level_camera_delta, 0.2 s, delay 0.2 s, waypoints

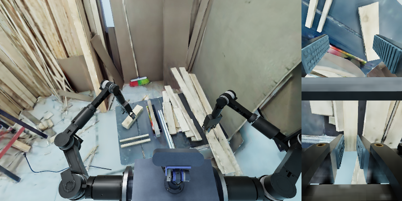R 383 1068 552, 0 100 -1, 95 1 30, 19. L -186 1028 677, 13 99 12, -70 0 72, 70. Camera 1237, -2 78 62, 100 3 0

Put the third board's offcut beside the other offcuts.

R440460490501451500487 L560450440500528500491
